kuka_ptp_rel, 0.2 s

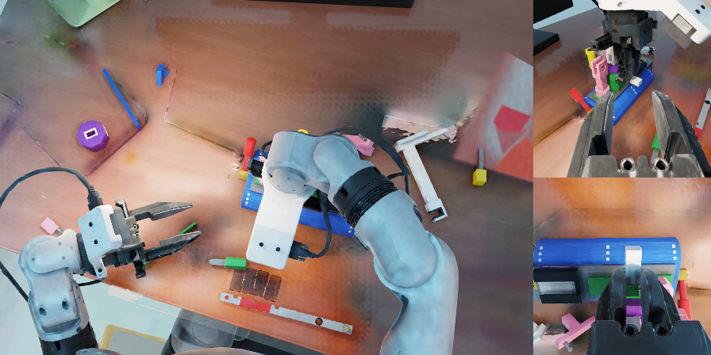R joints -91 -12 93 42 6 -39 70, 266 26 82, -12 2 -99, 2 100 2, 12. L joints 12 14 38 -39 -11 37 -88, 199 131 156, 55 -82 -15, -82 -56 5, 32. Camera 97 3 961, 22 6 -97, 26 -96 0

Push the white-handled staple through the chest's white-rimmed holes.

R: PTP_REL {A1 0.13, A2 1.00, A3 -0.17, A4 3.19, A5 0.73, A6 -2.94, A7 0.86}
R: GRIP(9.6)
